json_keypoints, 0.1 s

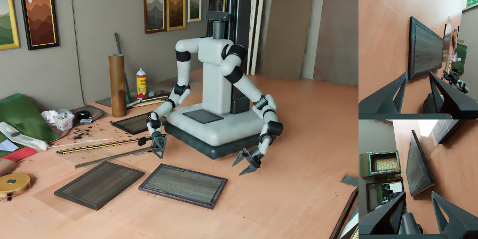R 394 60 83, 26 87 -41, -3 -42 -91, 58. L 227 453 111, 69 -34 -64, 42 -53 74, 50. Camera 1256 1504 883, -52 -78 -34, -83 56 0
{"right": {"points": [362.5, -44.4, 132.2, 394.7, 76.9, 118.4, 392.6, 44.1, 47.3]}, "left": {"points": [144.4, 494.1, 188.0, 241.7, 434.3, 137.1, 211.9, 471.3, 85.2]}}

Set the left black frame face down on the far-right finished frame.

{"right": {"points": [364.2, -42.5, 116.6, 399.9, 78.5, 107.4, 394.6, 48.2, 33.9]}, "left": {"points": [144.5, 494.1, 188.0, 241.8, 434.4, 137.0, 212.0, 471.4, 85.3]}}
